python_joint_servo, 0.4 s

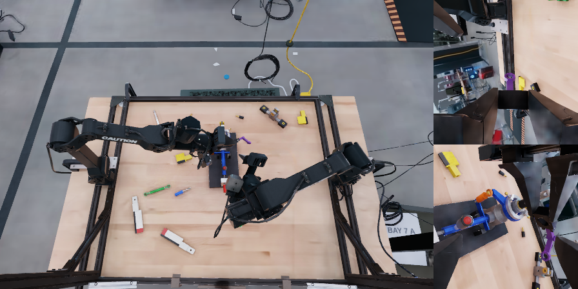R joints 24 113 101 -74 57 32, -23 -51 216, 76 38 -53, 65 -35 68, 78. L joints 6 93 62 6 -1 99, 60 -29 212, 12 -90 -42, 11 44 -89, 24. Camera -300 -2 1023, 40 2 -92, 1 -100 -2
right.servo_j([0.413, 1.967, 1.756, -1.296, 1.003, 0.561])
right.gripper.move(0.078)
left.servo_j([0.112, 1.622, 1.077, 0.108, -0.023, 1.733])
left.gripper.move(0.024)

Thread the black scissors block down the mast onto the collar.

right.gripper.move(0.079)
left.servo_j([0.070, 1.598, 1.193, -0.136, -0.274, 2.118])
left.gripper.move(0.000)
